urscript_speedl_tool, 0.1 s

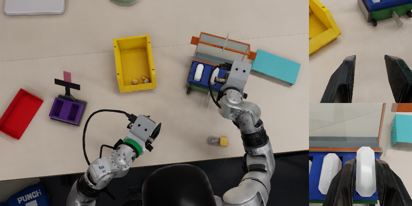R 234 834 316, 22 61 76, 96 0 -28, 22. L -3 823 169, 49 51 71, 82 0 -57, 34. Camera 930, 0 96 26, 100 0 0

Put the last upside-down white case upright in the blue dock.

speedl(in_tool([-0.018, 0.002, 0.019, 0.00, 0.00, 0.00]), a=5) # right
rq_move(255) # right
speedl(in_tool([0.000, 0.000, 0.000, 0.00, 0.00, 0.00]), a=5) # left
rq_move(149) # left
